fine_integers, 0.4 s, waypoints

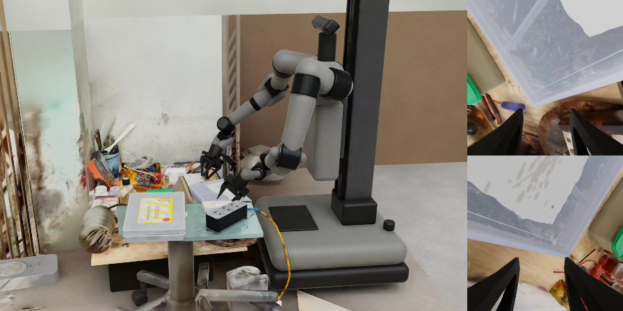R 384 -360 69, 42 45 -79, 45 66 61, 41. L 329 -98 69, 59 -16 -79, -72 34 -61, 42. Camera 489 1797 946, -10 -93 -34, -99 10 0
38351,-36048,6903,8476,26024,8472,4115,32946,-9803,6899,-14387,21933,-6708,4186

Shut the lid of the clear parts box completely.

38791,-36395,6958,8437,25862,8619,4185,32593,-10056,6319,-14543,21886,-6664,4151
